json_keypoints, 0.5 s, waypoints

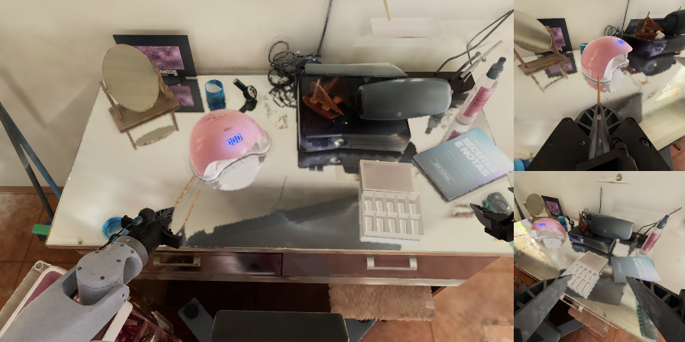R 355 -394 229, 74 30 -59, 39 -92 2, 82. L 406 250 53, 83 -27 -49, -33 -94 -4, 3. Camera 13 5 860, 53 5 -84, 3 -100 -4
{"right": {"points": [265.9, -431.0, 299.9, 335.1, -347.5, 227.5, 375.4, -441.4, 229.8]}, "left": {"points": [306.6, 282.0, 111.3, 402.5, 239.2, 52.2, 410.0, 260.8, 53.0]}}

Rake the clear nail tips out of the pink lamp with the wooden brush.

{"left": {"points": [310.7, 194.5, 101.8, 416.3, 173.9, 47.8, 418.5, 193.8, 48.2]}}
